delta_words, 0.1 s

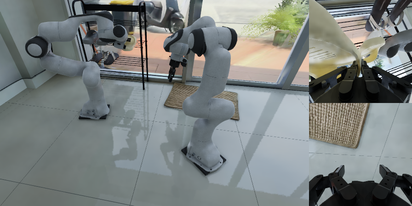R 117 655 1193, -25 94 -22, 0 -22 -97, 85. L -241 408 1394, -9 40 91, -96 -29 3, 6. Camera 894, 0 59 81, 100 0 0

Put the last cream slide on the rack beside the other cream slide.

R right 0 tipaway 0 open 1 L right 7 up 2 away 36 tipnear 1 cw 3 close 6
